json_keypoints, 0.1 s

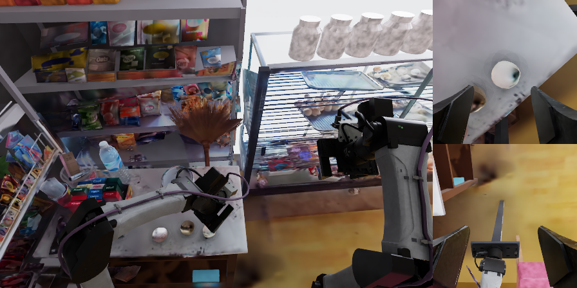R 271 -356 304, 45 1 -89, 0 -100 -1, 87. L 247 17 85, 24 -30 -92, -76 -66 2, 73. Camera -106 -11 825, 70 0 -71, -2 -100 -1
{"right": {"points": [216.4, -356.9, 410.8, 270.6, -302.5, 304.2, 270.4, -409.5, 303.2]}, "left": {"points": [218.4, 53.7, 195.4, 212.3, -13.1, 85.6, 282.6, 47.9, 84.0]}}

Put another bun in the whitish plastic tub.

{"right": {"points": [216.3, -356.9, 410.9, 270.5, -302.4, 304.3, 270.3, -409.4, 303.3]}, "left": {"points": [210.4, 55.7, 186.5, 200.9, -5.7, 73.7, 272.3, 54.3, 73.7]}}
